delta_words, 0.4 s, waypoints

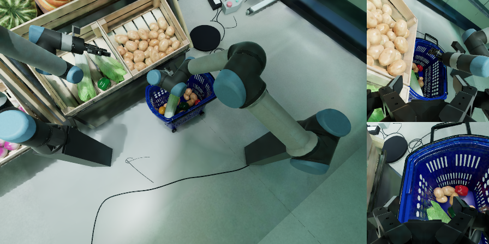R -36 1010 653, 38 78 51, 53 27 -80, 85. L -384 769 639, 81 57 16, 51 -54 -67, 81. Camera 1475, 0 94 33, 100 0 0

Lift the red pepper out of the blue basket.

R right 63 down 48 away 17 tipnear 2 cw 9 tipright 6 open 1 L right 0 close 1
